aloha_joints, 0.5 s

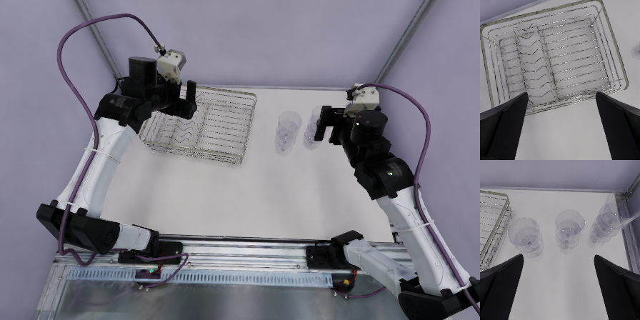R joints 21 53 63 -28 19 6, 304 -242 331, 96 2 -28, 2 -100 0, 89. L joints -14 79 91 -45 7 5, 369 195 325, 78 -31 -54, -37 -93 0, 82. Camera -150 14 889, 50 1 -87, 3 -100 1
[-0.243, 1.379, 1.581, -0.779, 0.117, 0.082, 0.91, 0.364, 0.920, 1.106, -0.494, 0.338, 0.100, 0.99]

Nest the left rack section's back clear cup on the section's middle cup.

[-0.243, 1.379, 1.581, -0.779, 0.117, 0.082, 0.91, 0.384, 0.916, 1.079, -0.514, 0.378, 0.134, 1.00]
